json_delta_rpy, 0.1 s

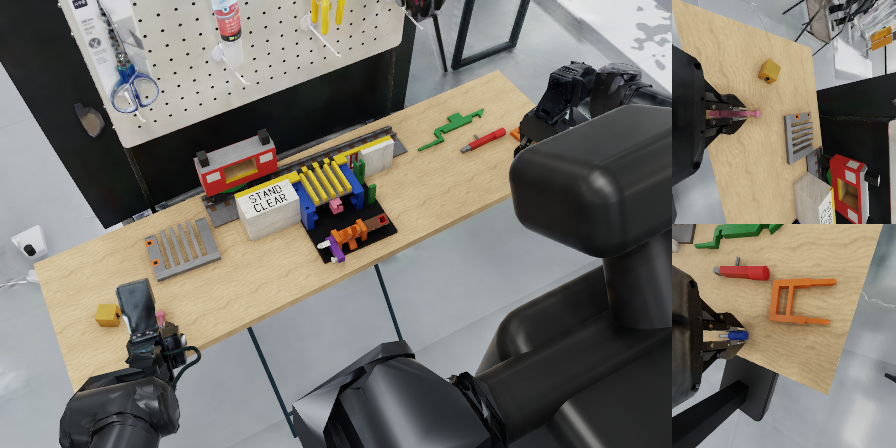R 466 -387 121, -7 24 -97, -95 -32 -1, 14. L 437 413 125, 68 -10 -73, -15 -99 0, 9. Camera -75 335 1080, 50 -26 -83, -45 -89 0

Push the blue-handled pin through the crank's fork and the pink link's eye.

{"right": {"position": {"x": -1.2, "y": -0.6, "z": 3.2}, "grip": 0.00}, "left": {"position": {"x": -0.3, "y": -0.3, "z": 4.2}, "grip": 0.00}}
